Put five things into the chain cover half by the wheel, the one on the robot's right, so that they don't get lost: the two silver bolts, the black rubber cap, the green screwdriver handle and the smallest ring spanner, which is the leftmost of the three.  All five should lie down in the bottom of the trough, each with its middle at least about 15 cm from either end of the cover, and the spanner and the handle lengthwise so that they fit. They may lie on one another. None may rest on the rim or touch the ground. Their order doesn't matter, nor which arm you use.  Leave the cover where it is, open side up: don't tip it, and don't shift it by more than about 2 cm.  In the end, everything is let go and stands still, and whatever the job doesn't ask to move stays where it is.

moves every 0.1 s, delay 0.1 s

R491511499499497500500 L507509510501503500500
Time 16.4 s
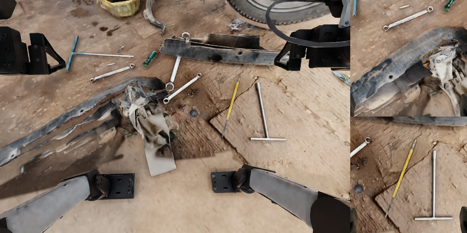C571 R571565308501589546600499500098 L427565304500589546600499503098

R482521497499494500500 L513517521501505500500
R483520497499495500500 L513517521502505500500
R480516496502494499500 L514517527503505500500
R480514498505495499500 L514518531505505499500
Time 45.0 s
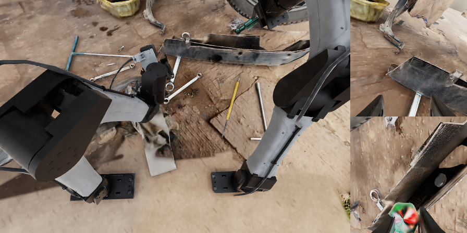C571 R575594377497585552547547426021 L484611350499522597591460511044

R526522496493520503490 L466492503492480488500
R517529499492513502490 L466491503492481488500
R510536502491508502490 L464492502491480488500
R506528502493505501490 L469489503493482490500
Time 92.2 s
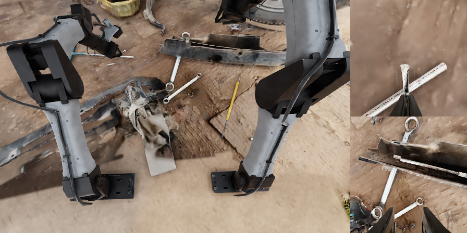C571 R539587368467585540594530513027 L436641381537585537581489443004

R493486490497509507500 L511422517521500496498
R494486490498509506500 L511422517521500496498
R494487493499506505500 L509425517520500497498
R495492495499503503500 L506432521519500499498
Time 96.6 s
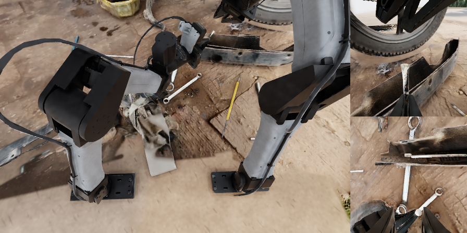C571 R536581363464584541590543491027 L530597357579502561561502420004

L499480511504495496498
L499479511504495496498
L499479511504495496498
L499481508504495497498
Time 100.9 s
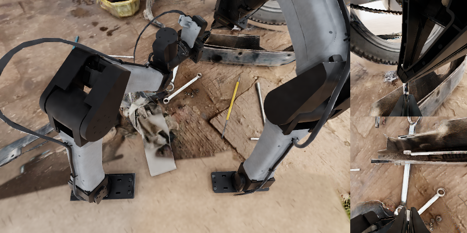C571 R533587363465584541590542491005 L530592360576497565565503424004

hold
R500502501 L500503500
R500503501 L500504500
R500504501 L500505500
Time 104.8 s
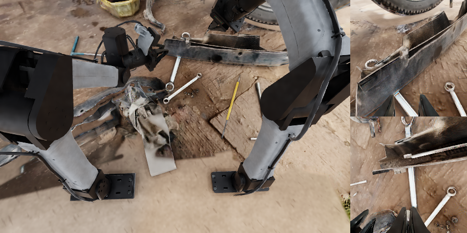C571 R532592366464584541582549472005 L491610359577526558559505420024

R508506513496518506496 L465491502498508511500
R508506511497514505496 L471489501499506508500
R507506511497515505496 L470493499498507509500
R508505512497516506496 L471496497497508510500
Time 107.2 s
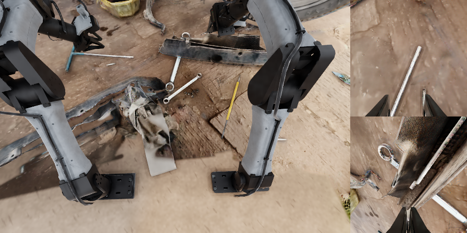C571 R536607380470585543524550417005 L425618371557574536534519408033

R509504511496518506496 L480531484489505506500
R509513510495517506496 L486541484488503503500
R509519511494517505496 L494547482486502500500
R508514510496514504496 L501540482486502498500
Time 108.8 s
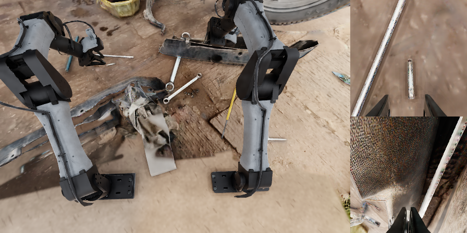C571 R538628387472589537501538408005 L419638368553581525529510405033

R504506503498504501496 L502503495
R504504503498504501496 L501503497
R504503500497504501496 L501503498
R505502498497504501496 L500502499
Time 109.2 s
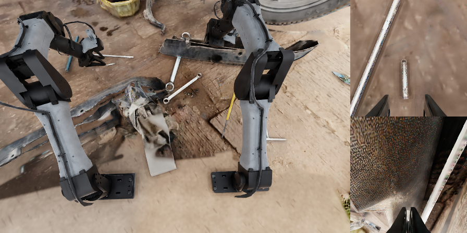C571 R537630389472588537500539408005 L419638367554581523529508405033

R505501495496503501496 L500502500
R505501495496503501496 L500502499
R505501494496503500514 L500502500
R505501494496503500510 L500502500
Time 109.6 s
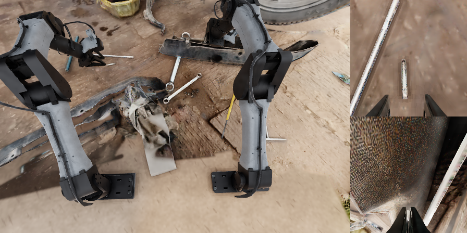C571 R538630390472588538499540408006 L419638367554581523529508405033

R504501494496503500507 L500502500
R503501496498502500500 L500502500
R502500498 L500502500
R500501499 L501502500
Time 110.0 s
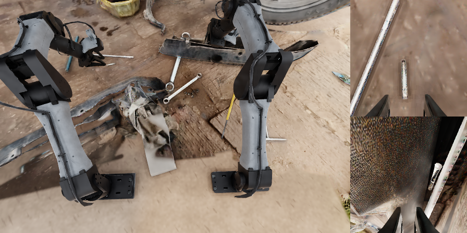C571 R538630388472589536497537407014 L419638367554581523529508405033

R500501498 L500502500
L500502500
L500502500
R500497500
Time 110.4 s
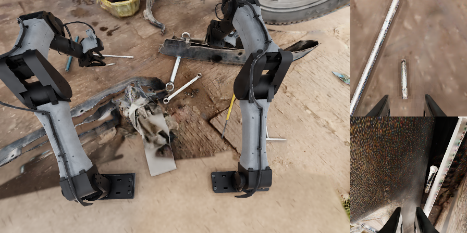C571 R539632388472590535496535407014 L419638367554581523529508404033

R500495501
R500495501
R500494501
R500493501
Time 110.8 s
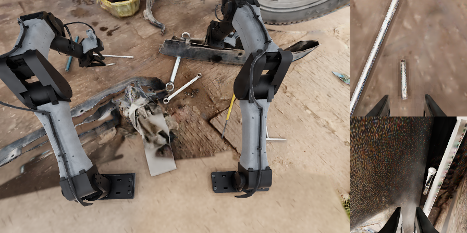C571 R539632388472590535496535406014 L419639367554581523529508404033

R500493501
R500493501
R500493501
R500493501
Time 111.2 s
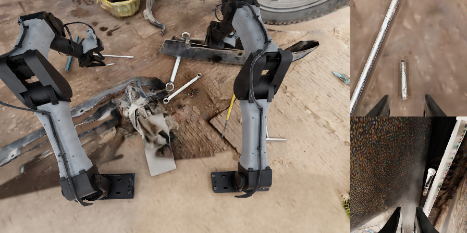C571 R539633387472590534496535406014 L419639367554581523529508404033

R500493501
R500493502
R500494502
R499495501
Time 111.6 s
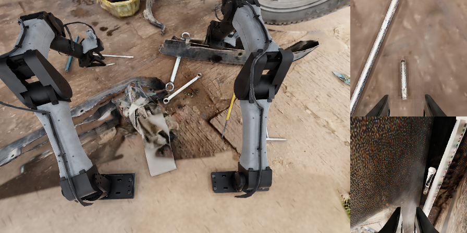C571 R539632387472590535496535406014 L419639367554581523529508404033

R499495501
R500496501
R499497501
hold
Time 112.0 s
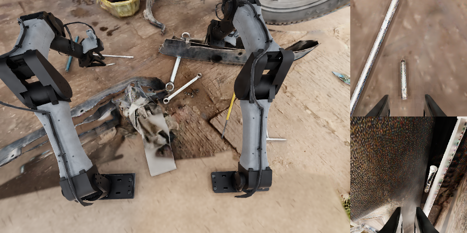C571 R539631388473589535496536407014 L419639367554581523529508404033

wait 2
R500489499502499500500 L501503501499499500500
R500478497504498499500 L502506501499498500500
R500464494506498499500 L502508502
R500456492507498499500 L502509502499496500500
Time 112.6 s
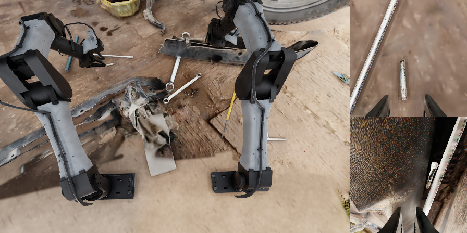C571 R539627387472589537496537407014 L419640366554581522529507404033

R500462494507498499500 L502505504500496500500
R500467492507495497500 L502505505500496501500
R500474488507491495500 L502501509502496501500
R500481487507485492500 L502501509502497501500
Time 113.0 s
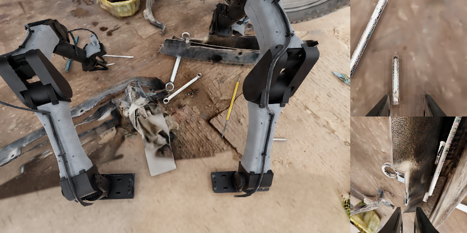C571 R539612384472586543498545411014 L420645366555581521531504405033

R499483488509480490500 L502503507
R498484490510477489500 L502504507
R497487488510475489500 L502507505
R496488490510473489500 L503511502499499500500
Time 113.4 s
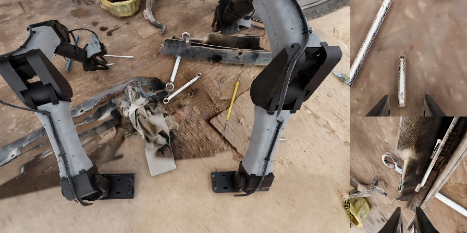C571 R540604379472585545515550415014 L419646367554581524532506406033

R495488490510472489500 L504514500497499500500
R495488490510472489504 L505512499497499500500
R493489487508472489500 L504511499
R492489484507471489505 L504511499
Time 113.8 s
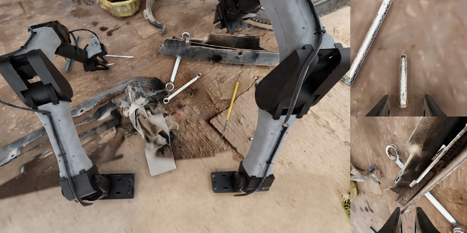C571 R540598376472584547540555426016 L419646367554581524533506406033

R491488483506471490500 L504511499
R491486483507471490505 L504511499497499500482
R490483483508471491500 L504511499498499500482
R490478483509470491500 L504510500498500500476
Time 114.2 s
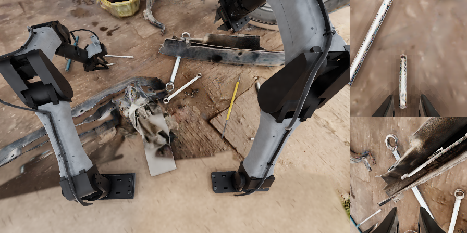C571 R539594372471584545562552441022 L420647367554581524533505406021

R490476483509470491500 L502510499498500501485
R489477484509470491505 L501509499498500501494
R489479483508470491505 L501510500499500502494
R489480482508470491505 L501509500499500502494
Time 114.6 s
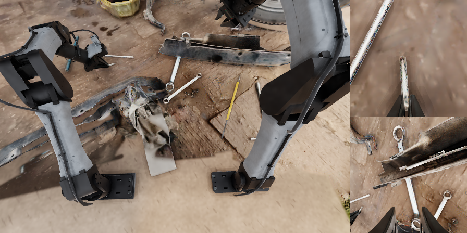C571 R539587368469584545579549463026 L420647367555580524534505406007

R488480482508470491500 L501509499
R489489486505477494500 L501494499
R489495490502484497500 L501479500
R490502494500489500500 L501478500
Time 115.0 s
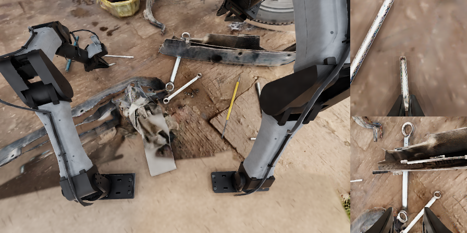C571 R538580365468584545589542484029 L420647367554580524534504406007

R490503496499492501500 L503464500
R490504499499494502500 L505450497
R490504500500494502500 L504444497
R491505501499495502500 L510439495503498495494
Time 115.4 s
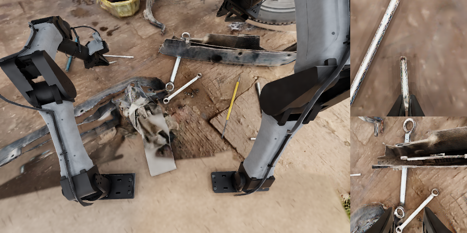C571 R538580363467584543590541489029 L421642369552583523533505406007

R494507502499497502500 L517441490504496491494
R497507502 L526435488507495489494
R499509503 L520426503514496492494
R500509503 L511423517519497495494
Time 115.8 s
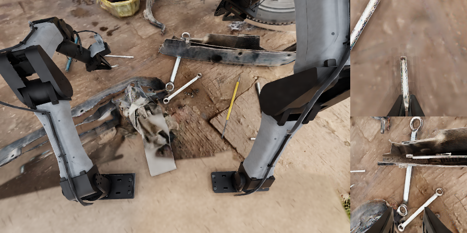C571 R536579363464583543590543492029 L426642362555582516536494407007

R500508503 L514422518521496493494
R501506504 L512436510516497493494
R501504504 L521431505516496491494
R501503504 L528422508520496490494
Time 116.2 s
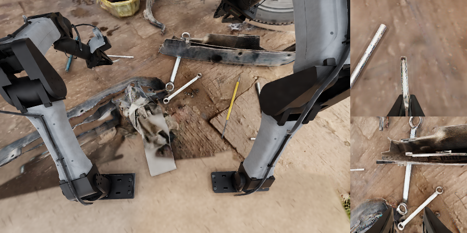C571 R536580362464584541590543492029 L430635363557579523539499408007

R501503504 L524425507519497491494
R501502503 L514429513518498493494
R501502502 L511433514518497493494
L520435507517496491494
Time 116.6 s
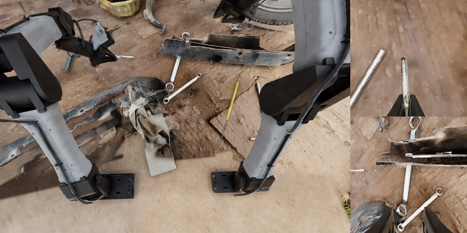C571 R536581363464583541590543492029 L437628363560575529542503409007

L532429502519496489494
L528427506519497491495
L517429513520499493495
L515432513520498492495
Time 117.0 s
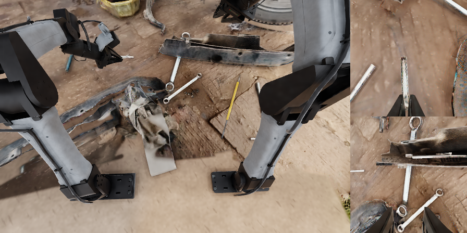C571 R535581364464583542590543492029 L445625361562571534545503411007

L525437506519496490495
L536434501520495487495
L531431507521497489495
L518430513521499492495
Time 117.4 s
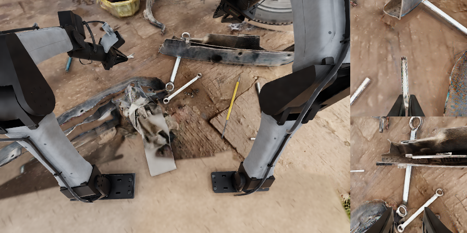C571 R535581363464583542590543492029 L454623358564565540550504414007

L517431514522497491495
L513438508519498492495
L525438504520497490495
L536434507523497489495
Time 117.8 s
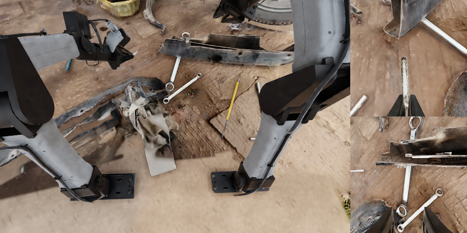C571 R535581363464583542590543492029 L459620360565560547555506416007

L544434505524496488495
L530434510523497491495
L513434515522497494495
L513434516523495493495
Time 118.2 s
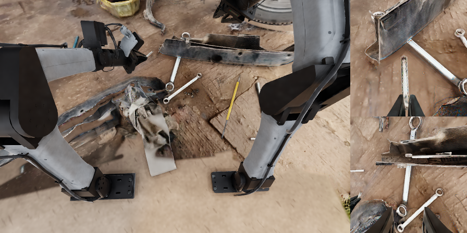C571 R535581363464583542590543492029 L472619357569552550556506417007

L522437511523493492495
L535438506524493490495
L530436508523495491495
L528431511525494490495
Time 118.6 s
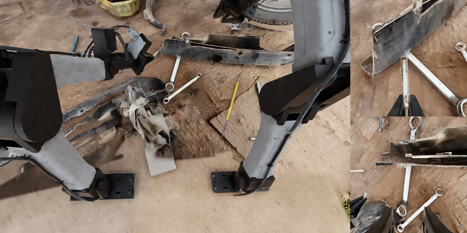C571 R535581363464583542590543492029 L481619356569546556560507420007

L512430515523494492495
L517432513524493491495
L528433510524493490495
L525437507522494491495
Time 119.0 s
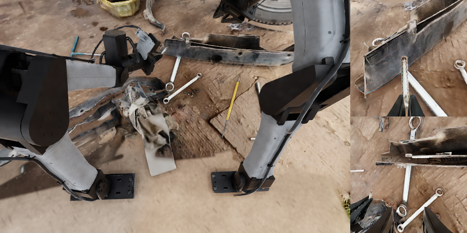C571 R535581363464583542590543492029 L489616358568538562564511424007

L528439507522494489495
L526441509522492488495
L531445509523491487495
L525452508519492489495
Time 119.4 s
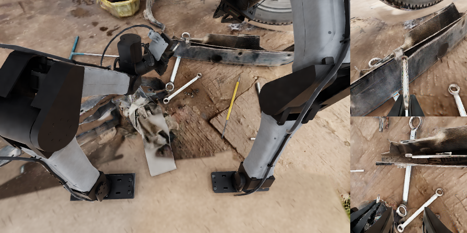C571 R535581363464583542590543492029 L500611357568527568567514427007

L525454507519492488495
L524451508519491487495
L529449509521490485495
L522449508519492487495
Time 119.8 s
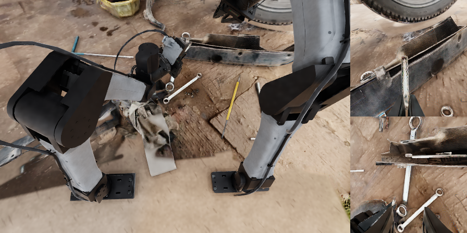C571 R535581363464583542590543492029 L512611355566519573571515431007

L520440511519493487495
L515431516519492487495
L509430518519493488495
L511437514517495489495
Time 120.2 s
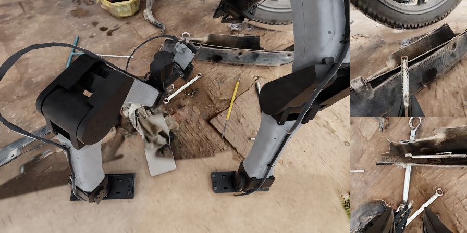C571 R535581363464583542590543492029 L521611355564513576574516435007

L509444511515496490495
L510444512514496491495
L509442511513497491495
L508441512513497491495
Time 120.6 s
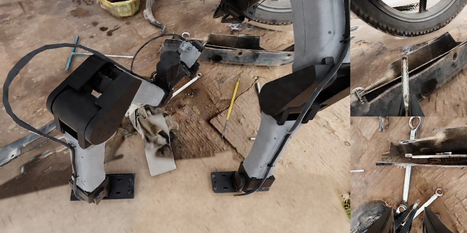C571 R536581363464583542590543492029 L525609356563509577576517437007

L506444511512498492495
L505448511511498493495
L505452510509498494495
L506453510509498494495
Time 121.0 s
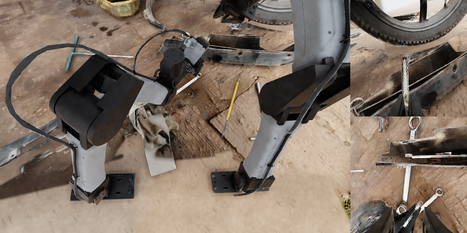C571 R536581363464583542590543492029 L528604357563505578576517438007

L504455509508498494495
L502457508508498494495
L499459508508498495495
L498459508508498495495
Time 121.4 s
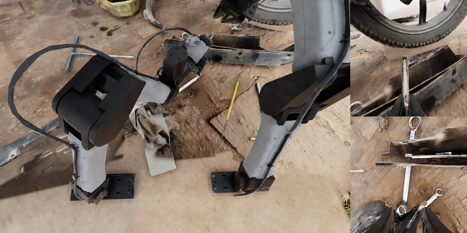C571 R536581363464583542590543492029 L530603357562504578577517438007

L498458508508499494495
L498457508509499494495
L498461506508499495495
L497469503506499496495
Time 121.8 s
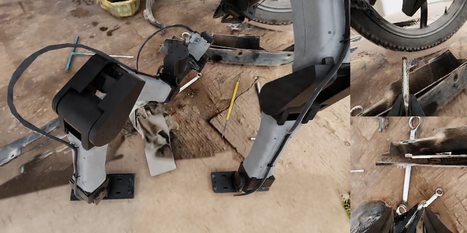C571 R536581363464583542590543492029 L530600358562502578577517438007

L496475501505499497495
L496476500505499497495
L497477500505499497495
L497481500504500497495
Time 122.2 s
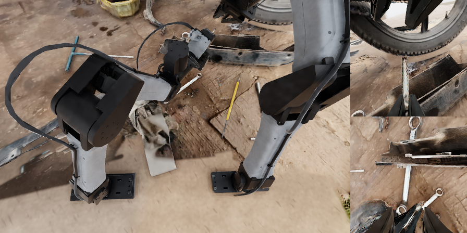C571 R536581363464583542590543492029 L531597359562500578577517439007

L498488500503500498495
L499495501
hold
hold
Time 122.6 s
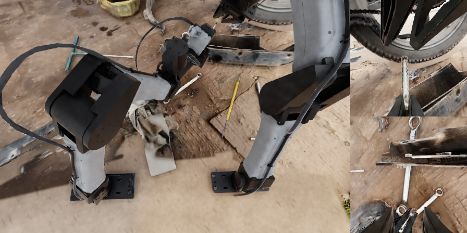C571 R536581363464583542590543492029 L530593359562496579578517440007

hold
L500502500
L500502500
L500503500
L500503500
L500503500
L500503500
L500503500
R498504499 L500503500
R497507499 L500503500
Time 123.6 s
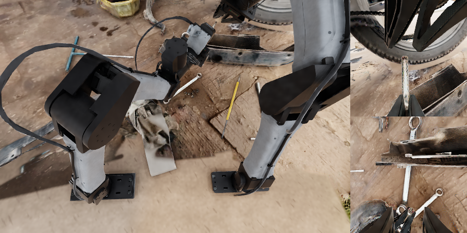C571 R536582363464584541590543492029 L530593359561495579578517440007

R496506499 L500503500
R496491501505500500500 L500503500
R495482501508500500493 L500503500
R495480500509500501493 L500502500
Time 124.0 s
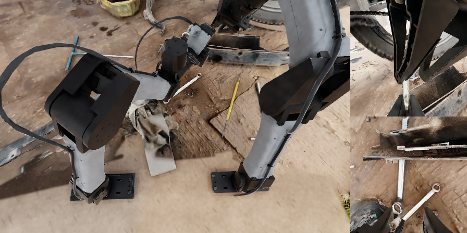C571 R535590363465587535590542488028 L530593359561495579578517440007

R495484499507500501500 L500502500
R495486499507500501500 L500502500
R496485501506500501500 L500502500
R497484500506500500500 L500502500
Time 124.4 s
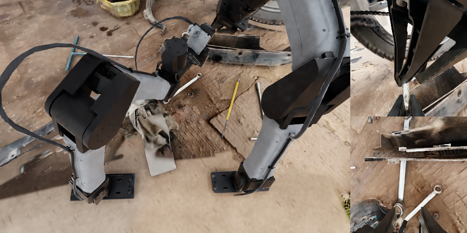C571 R534591363464586537590542489023 L530593359562495579578517440007

R498481501506500500500 L500502500
R498482501506500500500 L500502500
R497481501506499501500 L500502500
R497481500506499501500 L500502500
R497482500506499501500 L500502500
R498484500505500500477 L500502500
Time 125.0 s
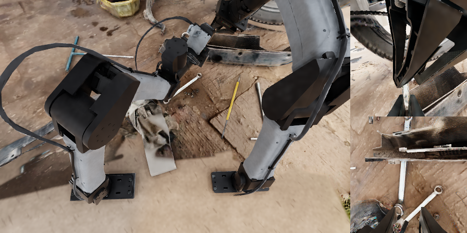C571 R534590363464585538590542490023 L530593359562495579578517440007

R499490500503500500477 L500502500
R500498501501500500493
L501505500
R500502501 L501505500
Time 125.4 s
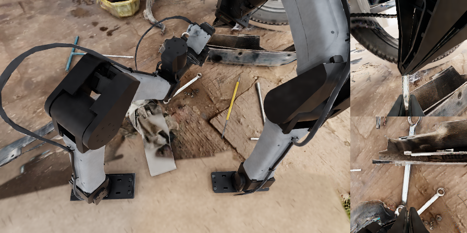C571 R534586363464584542590543491003 L530592359561494579578517440007

R500502501 L501505500
R500502501 L501505500
R500502501 L501505500
R500502501 L501504500
L501505500
R500502501 L501505500
L501504500
L501504500
L500505500
L501504500
L500504500
L500504500
L500504500
L500504500
L500504500499500501519
L500504500499500501519
L500503500499500501514
R501503498 L500498500
R501503497 L500495500
